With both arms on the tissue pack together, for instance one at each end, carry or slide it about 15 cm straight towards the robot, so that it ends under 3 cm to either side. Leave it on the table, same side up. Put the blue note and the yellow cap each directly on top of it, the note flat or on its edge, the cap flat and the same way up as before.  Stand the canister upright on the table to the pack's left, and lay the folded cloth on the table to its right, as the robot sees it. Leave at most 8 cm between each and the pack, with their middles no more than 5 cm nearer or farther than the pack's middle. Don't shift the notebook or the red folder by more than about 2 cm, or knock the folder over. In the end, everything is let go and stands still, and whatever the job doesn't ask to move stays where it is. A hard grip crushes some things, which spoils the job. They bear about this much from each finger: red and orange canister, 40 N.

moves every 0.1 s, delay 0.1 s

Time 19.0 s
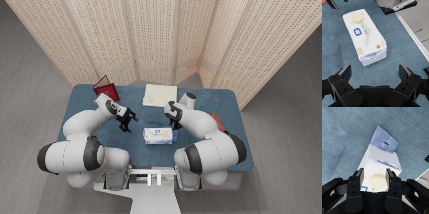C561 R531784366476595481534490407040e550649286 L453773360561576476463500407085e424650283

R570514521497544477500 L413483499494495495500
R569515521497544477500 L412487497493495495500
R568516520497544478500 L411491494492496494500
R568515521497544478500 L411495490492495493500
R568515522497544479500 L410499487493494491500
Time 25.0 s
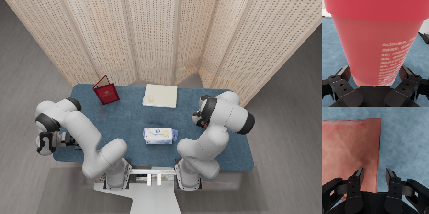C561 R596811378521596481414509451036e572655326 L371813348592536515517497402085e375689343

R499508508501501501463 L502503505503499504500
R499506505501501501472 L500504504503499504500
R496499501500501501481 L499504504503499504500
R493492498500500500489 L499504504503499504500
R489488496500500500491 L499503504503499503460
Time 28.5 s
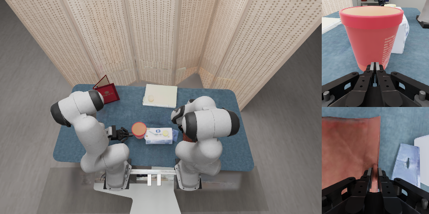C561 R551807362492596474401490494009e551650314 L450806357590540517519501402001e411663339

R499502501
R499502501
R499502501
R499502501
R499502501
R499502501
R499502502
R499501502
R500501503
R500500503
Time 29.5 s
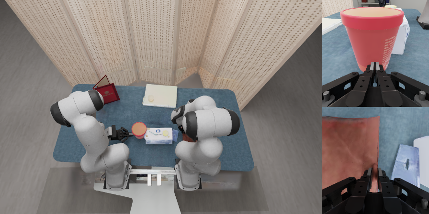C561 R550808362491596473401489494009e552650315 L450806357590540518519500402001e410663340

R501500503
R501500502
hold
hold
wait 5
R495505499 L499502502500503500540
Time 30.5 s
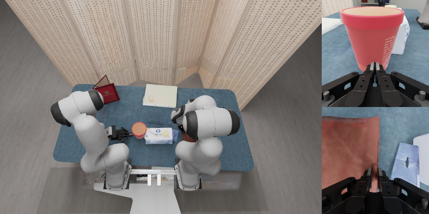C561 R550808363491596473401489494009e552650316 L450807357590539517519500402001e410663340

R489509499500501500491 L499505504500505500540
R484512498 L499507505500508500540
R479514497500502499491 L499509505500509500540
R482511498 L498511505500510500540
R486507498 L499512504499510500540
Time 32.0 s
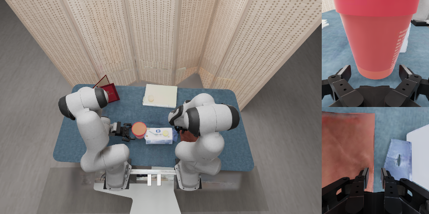C561 R545809364491596473401490497023e552651318 L459812362593536501501499400085e413670350

R520436527500499500540 L517506498501500503500
R524428533501499500540 L515506497501500504500
R523435529501499501540 L514506496501500504500
R521446523500499502540 L514506495502501504500
R516466510499499502540 L509506495502501504500
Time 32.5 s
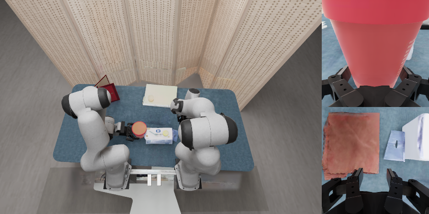C561 R550791375492596475400491497047e547649305 L466812362593536501502498400085e415671351

R512481501498498502534 L504506495502501504500
R509491495498498502525 L500506495502501504500
R507494493498498502518 L499506495502501504500
R507494493498498502509 L499506495502501504500
R507494494 L499506495502501504500
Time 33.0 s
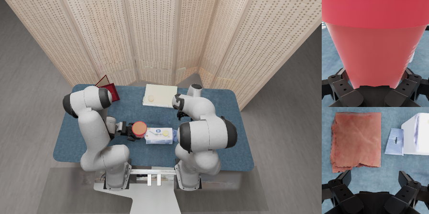C561 R552786378492596475400491497084e546649302 L467812362593536501502498400085e416671351

R506494495 L499504495502501504460
R505495498 L499502496502501503460
R502496499 L499501497501501502460
R499498500 L499501497501501502460
R498499500 L496495496501501502460
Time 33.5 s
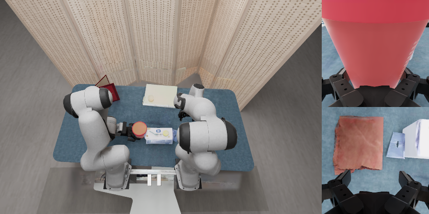C561 R554784376491596473401490496085e545649301 L467813362592538501502499400081e417670351

R498500500 L493489496
R498501500 L483487493
R498501500 L475484491
R498501500 L466484490
R498501500 L461483491
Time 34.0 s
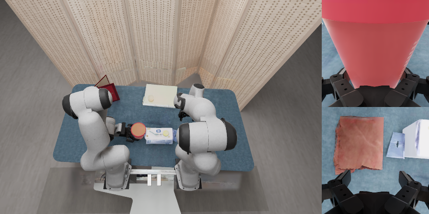C561 R554784376491596473401490496085e545649301 L464813359591541500500500400081e417668349

R498501500 L463483493500498497490
R498501500 L466483494500498496490
R498501500 L478483497499498495490
R498501500 L488483500499498495490
R498501500 L496484502499499495490
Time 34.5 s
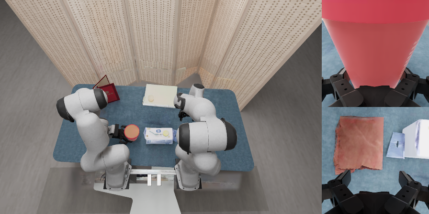C561 R554784376491596473401490496085e545649301 L452812356590544500500501400081e413667346

R498501500 L499484503499499495490
R498501500 L499484503499499494490
R498501500 L499485503499499494490
L498487503499499496490
L496491503499498498490
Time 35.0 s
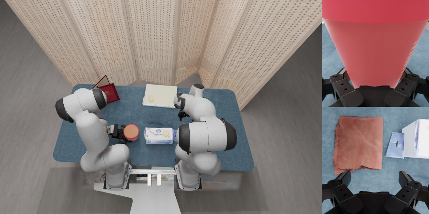C561 R554784376491596473401489496085e545649301 L452810356591541500500501400081e412666345

L497495503
L499498502
hold
L502501499
L502502498
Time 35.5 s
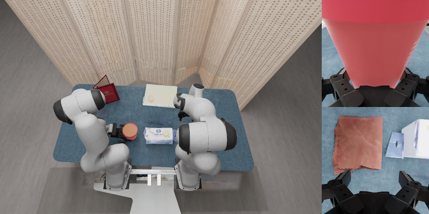C561 R553784376491596473401489496085e545649301 L451808356592539501502500400081e411665343

L501502498
L501502499
L501502499
L501502499
L501502499
L501502500
L501502500
hold
L502507500
L503513500
L503517500
L502521501
L500519503
L499516504
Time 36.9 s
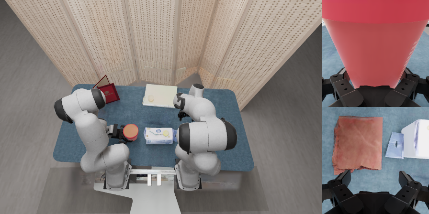C561 R553784376491596473401489496085e545649301 L452810355592538501501499400081e411667345

L498513505
L498510505
L498509505
L499508503
L500506502501500501514
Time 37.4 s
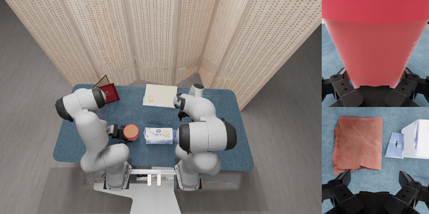C561 R553784376491596473401489496085e545649301 L452812356592539501501499400081e410669348

L500505500
L490502500
L480501499
L469498499
L460495497
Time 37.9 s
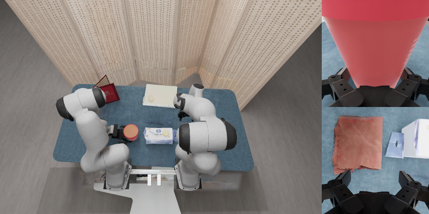C561 R553784376491596473401489496085e545649301 L450814357592540501501500400085e409670349

L449485497
L441476497
L445472498498499497500
L452470499498499497500
L471474499498499497500
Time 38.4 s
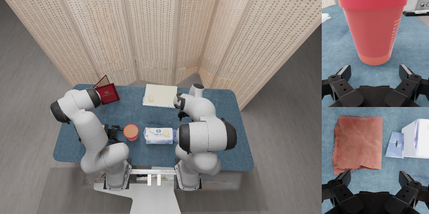C561 R553784376491596473401489496085e545649301 L432812356591541501500502400085e404670346

L486479498497499498500
L496483497497500498500
L500485496497500498500
L500486496497500498500
L500486496497500498500
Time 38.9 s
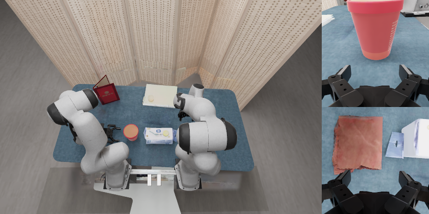C561 R553784376491596473401489496085e545649301 L427809357591541502501502400085e402669343

L499487497
L498490498
L499494498
L500497498
L501500498
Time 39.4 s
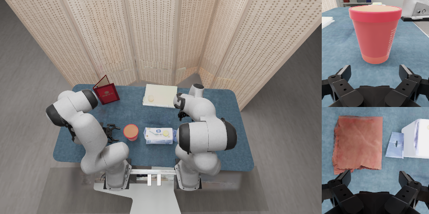C561 R553784376491596473401489496085e545649301 L427806357592540500500500400085e403667341

L501501499
L500502500
L500502500
L500502500
L500502500
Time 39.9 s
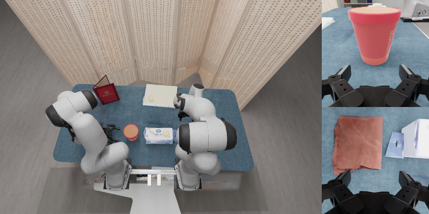C561 R553784376491596473401489496085e545649301 L427806356592539501501500400085e403666341

L500502500
L500502500
L500502500
L500502500
L500502500
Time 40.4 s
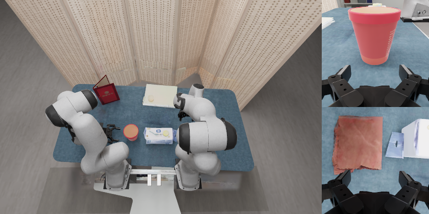C561 R553784376491596473401489496085e545649301 L427806356592539501501500400085e403666341

L500502501
L500502500
L500502500
L500502501
L500502500
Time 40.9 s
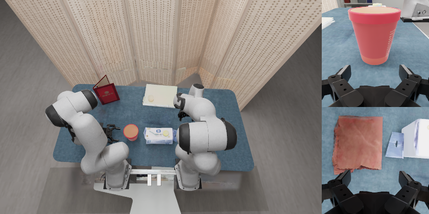C561 R553784376491596473401489496085e545649301 L427806356592539501501500400085e403666341

L500502501
L500502500
L500502501
L500502500
done
